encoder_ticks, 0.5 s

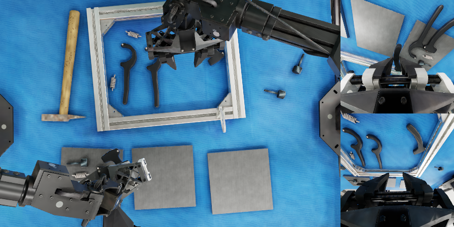R joints -25 28 -10 17 82 54, 133 -43 111, -33 -3 -94, 13 -99 -1, 40. L joints -20 9 23 7 53 46, -113 101 84, 6 -13 -99, -33 93 -14, 16. Camera 1 -3 836, 2 -1 -100, -2 -100 1
1763,2370,1937,2241,2980,2659,40,1820,2151,2305,2129,2647,2576,16

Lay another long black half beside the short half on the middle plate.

1748,2575,1692,2236,3034,2666,40,1748,2220,2231,2159,2671,2686,0
